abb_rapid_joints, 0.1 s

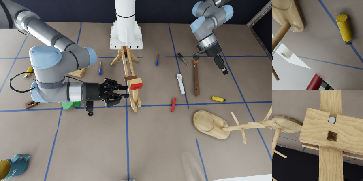R joints 48 -40 71 -170 -135 14, 601 -5 237, -9 96 -27, -97 -15 -21, 42. L joints -23 -80 -120 -88 -43 31, 474 553 189, 76 52 -38, -64 58 -50, 66. Camera 807 5 703, -41 7 -91, 6 100 5
T_ROB_R: MoveAbsJ [48.0,-40.2,71.2,-170.0,-134.8,14.5], vmax, fine, tool0;
T_ROB_R: g_MoveTo 42.3;
T_ROB_L: MoveAbsJ [-22.9,-80.3,-119.6,-88.3,-42.8,30.8], vmax, fine, tool0;
T_ROB_L: g_MoveTo 66.0;

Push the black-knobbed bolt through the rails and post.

T_ROB_R: g_MoveTo 42.4;
T_ROB_L: MoveAbsJ [-23.1,-75.8,-123.9,-98.8,-66.0,52.6], vmax, fine, tool0;
T_ROB_L: g_MoveTo 66.3;
